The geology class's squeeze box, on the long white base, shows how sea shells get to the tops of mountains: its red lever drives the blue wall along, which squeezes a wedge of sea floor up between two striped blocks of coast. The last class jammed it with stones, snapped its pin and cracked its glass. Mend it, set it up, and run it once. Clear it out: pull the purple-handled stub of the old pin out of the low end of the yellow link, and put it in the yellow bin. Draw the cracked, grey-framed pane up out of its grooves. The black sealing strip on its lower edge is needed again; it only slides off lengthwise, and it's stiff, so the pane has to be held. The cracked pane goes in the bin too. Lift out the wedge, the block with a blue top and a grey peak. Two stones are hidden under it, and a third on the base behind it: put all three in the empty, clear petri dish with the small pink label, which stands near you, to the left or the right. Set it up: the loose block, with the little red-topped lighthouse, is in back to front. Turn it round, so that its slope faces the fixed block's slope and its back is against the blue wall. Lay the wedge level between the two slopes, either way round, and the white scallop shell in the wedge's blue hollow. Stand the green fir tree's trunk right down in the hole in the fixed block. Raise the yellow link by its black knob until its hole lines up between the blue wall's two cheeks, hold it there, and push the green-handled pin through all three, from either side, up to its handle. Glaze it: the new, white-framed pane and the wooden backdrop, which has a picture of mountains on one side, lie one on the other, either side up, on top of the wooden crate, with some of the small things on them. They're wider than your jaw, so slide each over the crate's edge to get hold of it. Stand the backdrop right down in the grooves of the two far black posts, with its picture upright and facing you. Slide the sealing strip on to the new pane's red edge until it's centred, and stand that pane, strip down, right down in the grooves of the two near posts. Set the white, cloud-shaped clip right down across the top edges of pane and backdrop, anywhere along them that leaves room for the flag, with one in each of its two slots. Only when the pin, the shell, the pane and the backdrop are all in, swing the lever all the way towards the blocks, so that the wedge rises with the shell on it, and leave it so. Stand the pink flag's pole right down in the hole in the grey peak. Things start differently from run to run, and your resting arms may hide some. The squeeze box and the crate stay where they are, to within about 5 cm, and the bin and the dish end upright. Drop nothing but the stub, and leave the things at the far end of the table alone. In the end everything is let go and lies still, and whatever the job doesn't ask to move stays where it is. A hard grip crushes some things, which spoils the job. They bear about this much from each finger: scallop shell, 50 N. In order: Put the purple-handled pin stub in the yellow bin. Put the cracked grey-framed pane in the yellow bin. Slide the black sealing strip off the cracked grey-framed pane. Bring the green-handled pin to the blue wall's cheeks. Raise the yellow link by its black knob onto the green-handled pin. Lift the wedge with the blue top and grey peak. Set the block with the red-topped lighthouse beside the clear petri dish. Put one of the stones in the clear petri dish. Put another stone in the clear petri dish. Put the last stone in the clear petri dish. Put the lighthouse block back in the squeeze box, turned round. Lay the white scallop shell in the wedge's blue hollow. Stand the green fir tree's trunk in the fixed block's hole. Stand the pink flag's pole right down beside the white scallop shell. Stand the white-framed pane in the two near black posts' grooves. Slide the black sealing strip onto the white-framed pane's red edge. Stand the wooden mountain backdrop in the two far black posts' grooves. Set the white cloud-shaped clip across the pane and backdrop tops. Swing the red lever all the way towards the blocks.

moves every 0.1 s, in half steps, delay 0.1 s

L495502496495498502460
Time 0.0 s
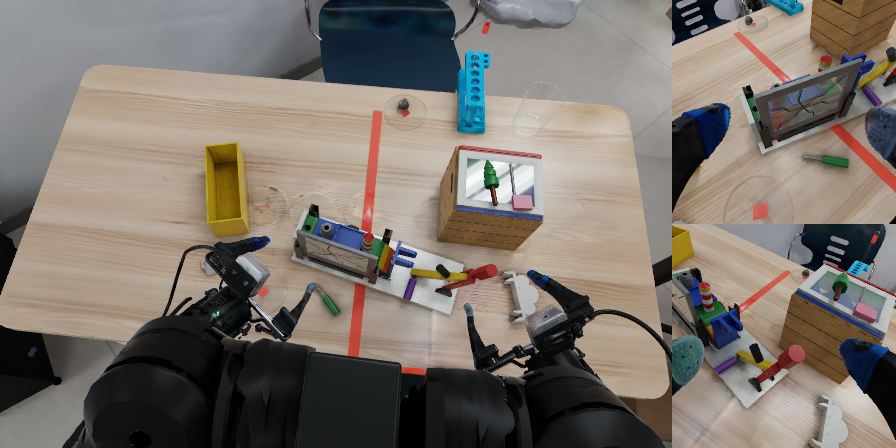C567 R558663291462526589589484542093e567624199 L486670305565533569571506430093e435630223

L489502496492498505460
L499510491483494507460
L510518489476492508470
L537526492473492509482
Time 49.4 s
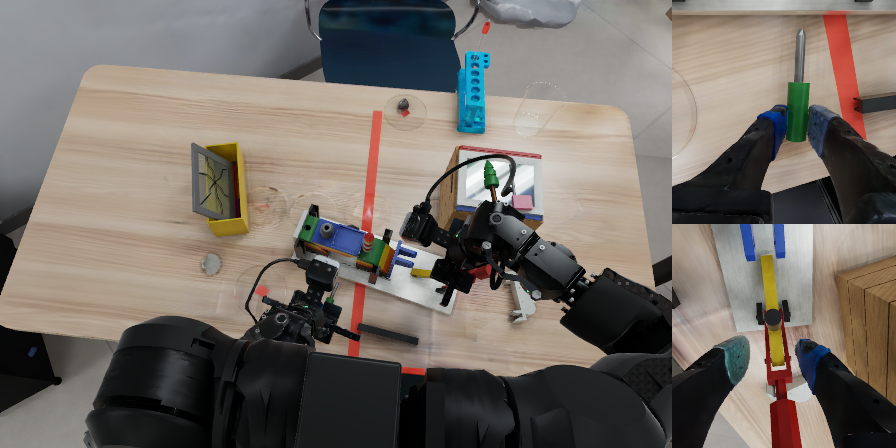C567 R547687307493599511541493591031e588628263 L499704293528589535591486461013e444646241

L542460466490496464490e500488464
L546460468488494462490
L551458470489496460490
L557470495490496464490
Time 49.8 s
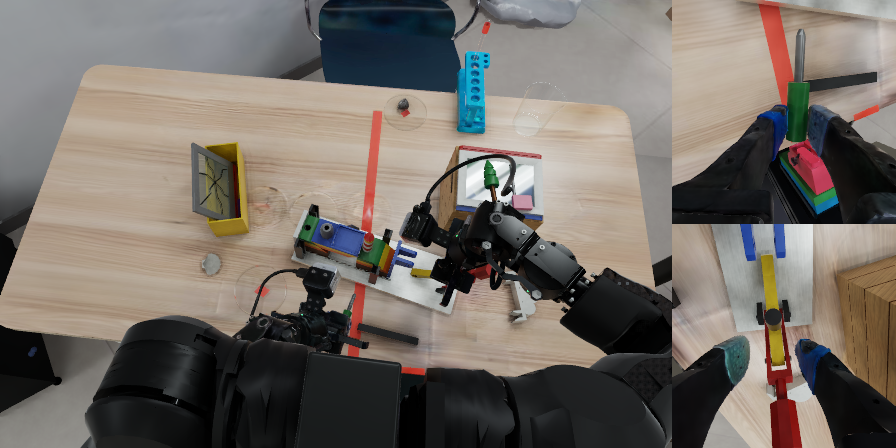C567 R547687307494599510541493591031e588628263 L507697286550582528585460466013e444644236

L567482516488496464490
L561494533491496471490
L545500535496496482490
L538500531497498486490
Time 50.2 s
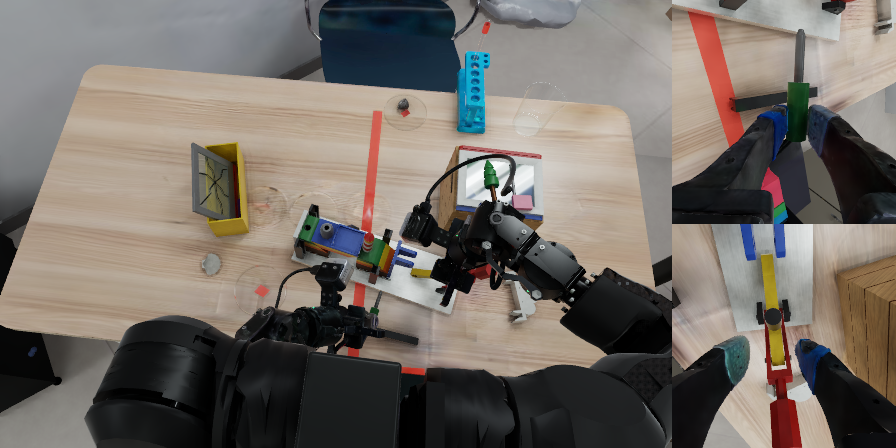C567 R547687307494599510541493591031e588628263 L518695288566572522575440473013e448647236

L532498524498498489490
L527498520500500489490
L519496513501500492490
L515496516500500494490
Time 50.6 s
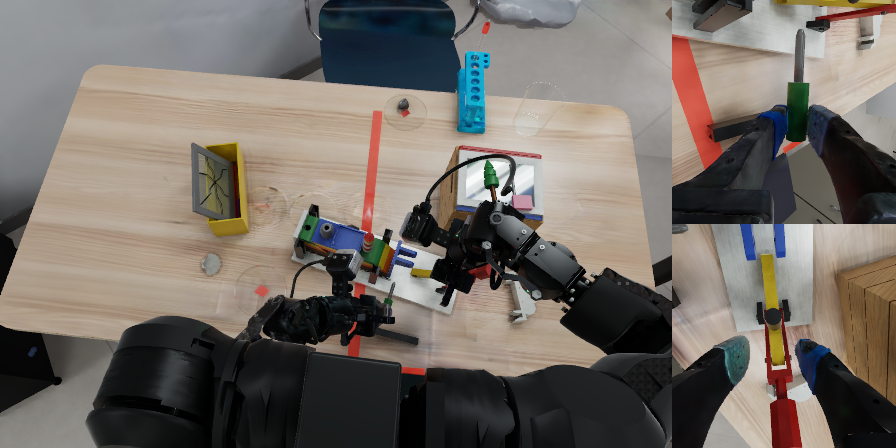C567 R547687307494599510541493591031e588628263 L523696291571568521571434475013e453649240

L515494516500500494490
L515494516502498494490
L516494514500498494490
L516494514500500494490
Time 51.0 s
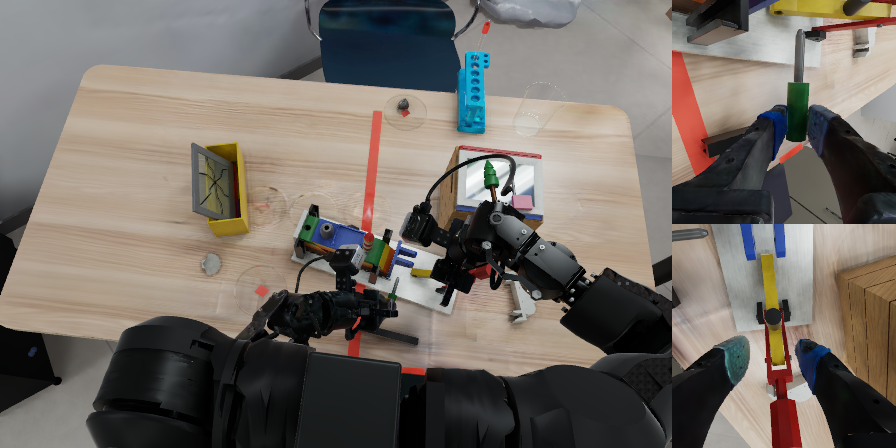C567 R547687307494599510541493591031e588628263 L525697293572566521569432476013e455650242

L514494514
L510494508
L507492505
L505492504
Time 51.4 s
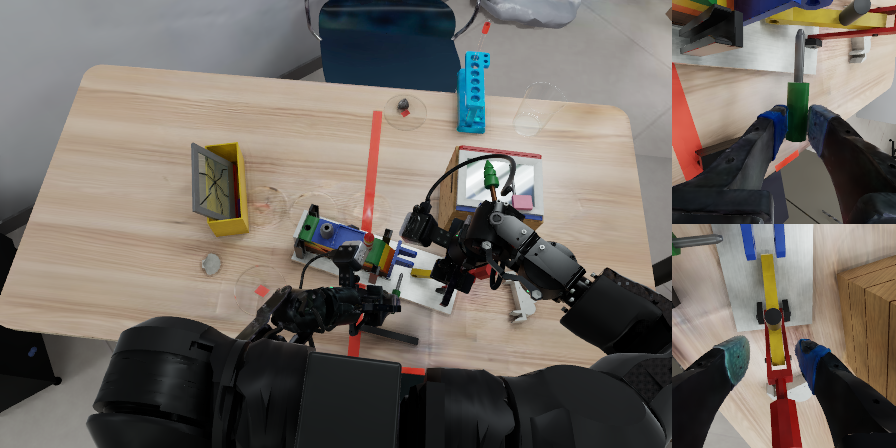C567 R547687307494599510541493591031e588628263 L527697295573565521568431477013e456651243

L505492504
L505492504
L505492504
L504494501
L504496501
L504496501
hold
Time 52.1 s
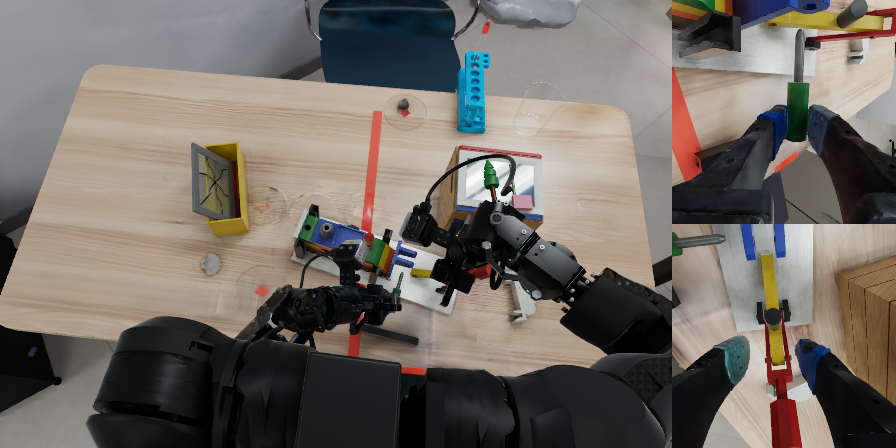C567 R547687307494599510541493591031e588628263 L527697295573564522568431476013e456651243

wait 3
R500508500
R500516500
R501528498
R497534497
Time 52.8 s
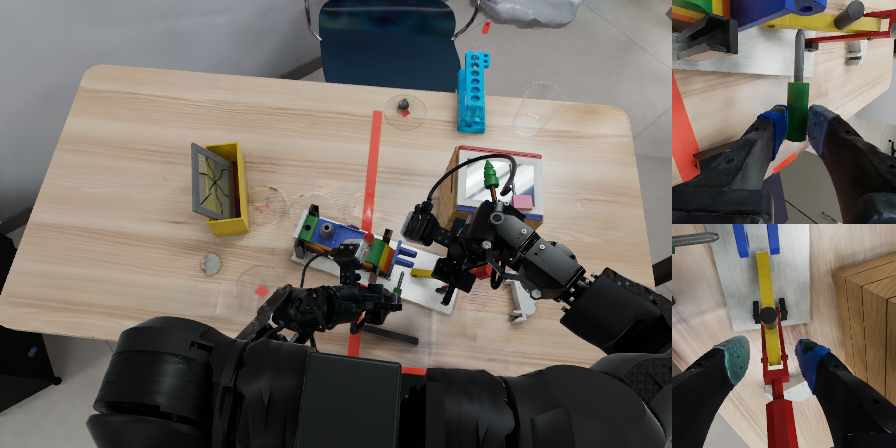C567 R548688308494599511542492590031e587628263 L527696296574564522568430476013e456651243

R498526495
R499522496
R499522497
R498522495496498499500
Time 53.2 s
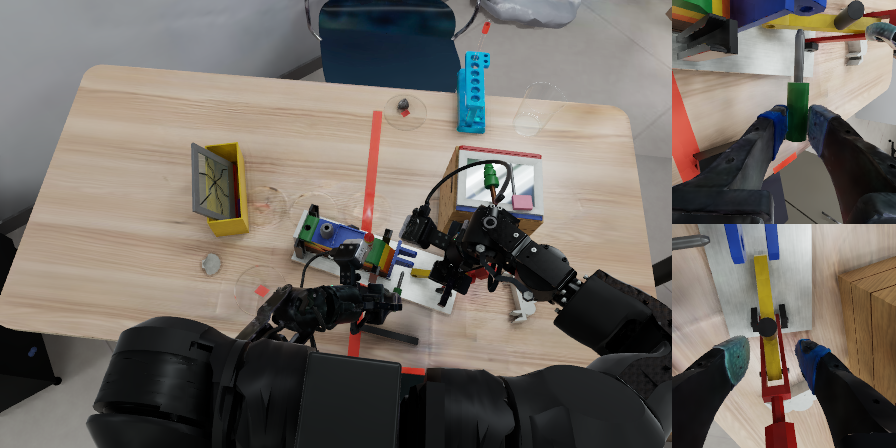C567 R547692308494599511542492590031e586629263 L527696296574564522568430476013e456651243

R498520495
R497516497
R499518496
R497520497
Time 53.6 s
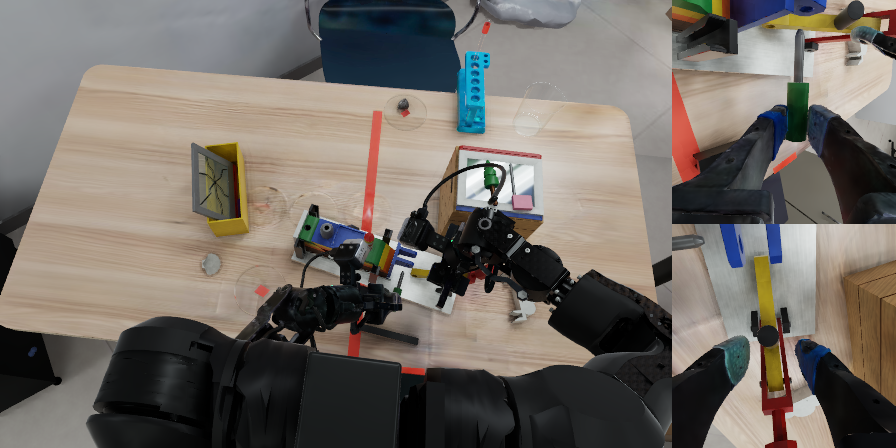C567 R547695308495599510542493590031e585630264 L527696296574564522568430476013e456651243

R499514496498498499495
R498508495498498499495e494510494
R499506496500498500495e496510494
R496502499499500502495
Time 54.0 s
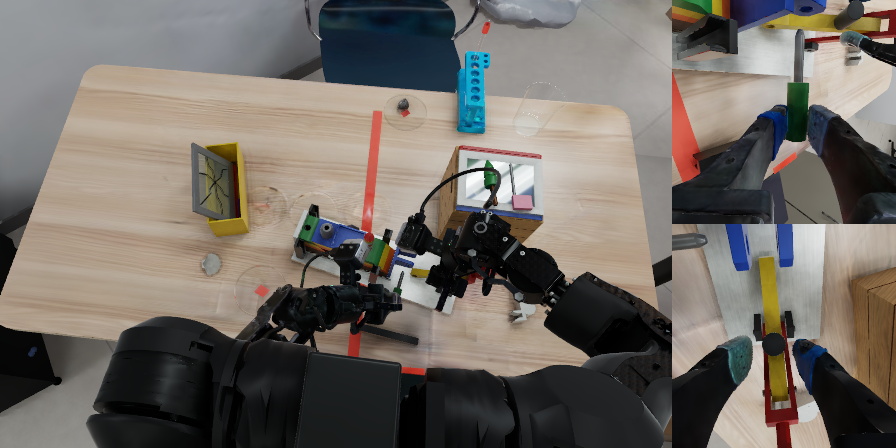C567 R547698307495600509540494591027e585631264 L527696296574564522568430476013e456651243

R502496507502502501495
R501498509502502501495
R501498504502502501495
R499498502502500501495
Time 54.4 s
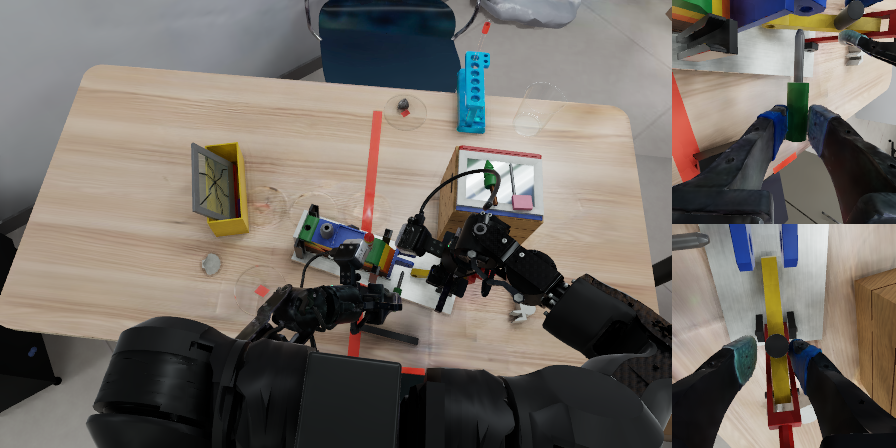C567 R547698307495599509541494591021e584632263 L527696296574564522568430476014e456651243

R499500502500500500495
R500500500500500500495
R498500499500500500495
R498500499500500500495
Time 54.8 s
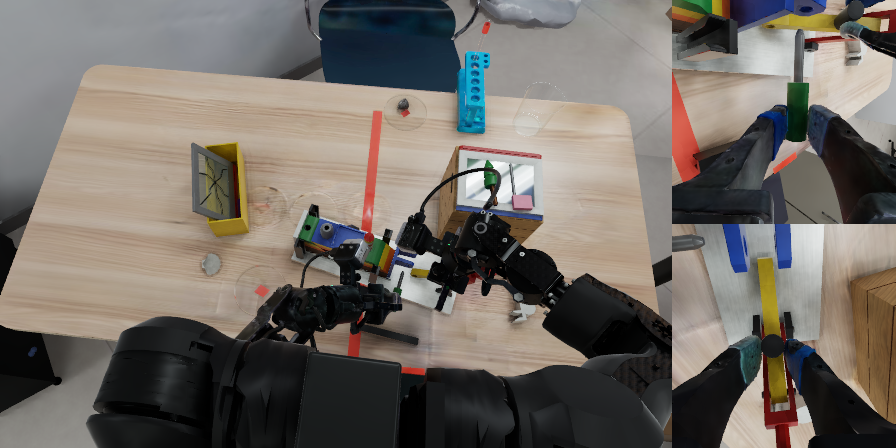C567 R547698308495599510541493591015e584632263 L527696296574564522568430476014e456651243

R499502497500500500495
R499502497500500500495
R499502497500500500495
R499502497500500500508
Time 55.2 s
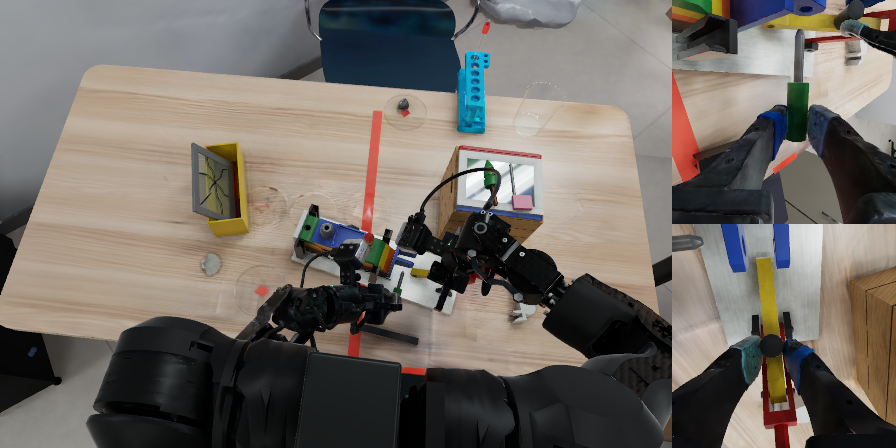C567 R547698308495599510541493591014e584632263 L527696296574564522568430476014e456651243

hold
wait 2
R500494500499500504500
R502488501
R499478502498502510500
